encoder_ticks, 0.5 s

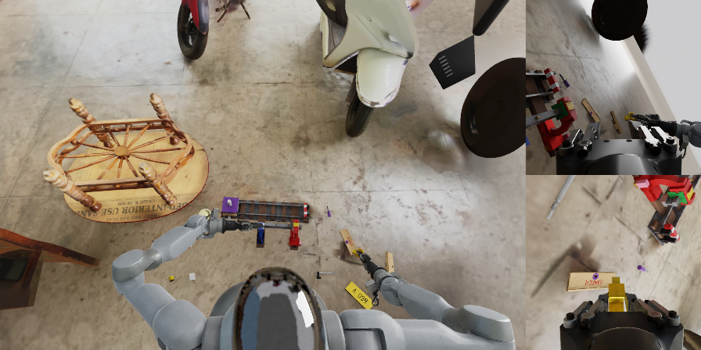R joints -63 4 -32 99 -30 -14 13, 329 -440 180, 65 14 -75, 64 45 63, 22. L joints 13 -41 58 -73 -96 21 48, 436 38 292, 9 -96 -28, -43 -29 85, 40. Camera 46 17 1541, 47 1 -88, 0 -100 -1
1333,2096,1680,3176,1704,1888,2194,22,2198,1585,2704,1214,960,2288,2595,40

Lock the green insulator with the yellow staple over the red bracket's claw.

1240,2136,1793,3202,1657,1899,2234,0,2246,1567,2696,1252,881,2305,2647,40
